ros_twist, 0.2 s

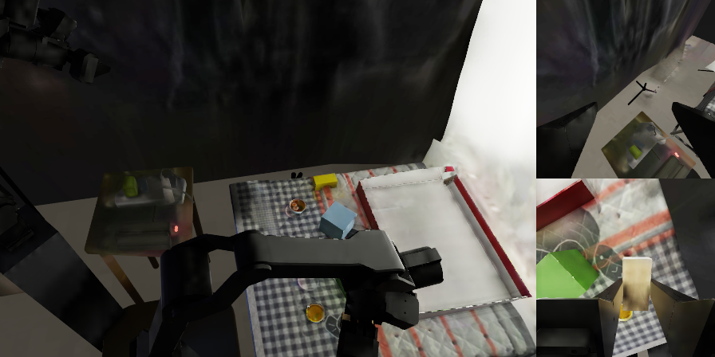R 281 -505 74, 3 -9 -100, -93 -36 0, 25. L 350 253 292, 77 2 -63, 2 -100 0, 86. Camera -3 -510 769, 51 38 -77, 60 -80 0

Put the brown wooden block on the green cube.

right_twist: {linear: {x: 0.151, y: 0.073, z: 0.079}, angular: {x: 0.00, y: 0.01, z: 0.55}}
right_gripper: {position: 0.014}
left_twist: {linear: {x: 0.000, y: 0.000, z: 0.000}, angular: {x: 0.00, y: 0.00, z: 0.00}}
left_gripper: {position: 0.086}
